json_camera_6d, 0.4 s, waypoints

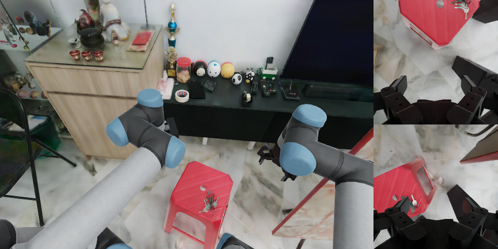R 323 174 719, -3 69 72, 66 55 -50, 85. L -116 129 776, -1 73 68, 25 66 -71, 85. Camera 963, 3 -68 -73
{"right": {"position": [0.323, 0.174, 0.719], "rotation": [0.746, -0.463, 0.478, 0.665, 0.554, -0.501], "gripper": 0.085}, "left": {"position": [-0.116, 0.129, 0.776], "rotation": [0.968, -0.162, 0.190, 0.249, 0.661, -0.708], "gripper": 0.085}}

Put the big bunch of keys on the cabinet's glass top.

{"right": {"position": [0.323, 0.174, 0.719], "rotation": [0.746, -0.463, 0.479, 0.665, 0.554, -0.501], "gripper": 0.085}, "left": {"position": [-0.049, 0.147, 0.817], "rotation": [0.970, 0.164, -0.179, -0.241, 0.587, -0.772], "gripper": 0.085}}
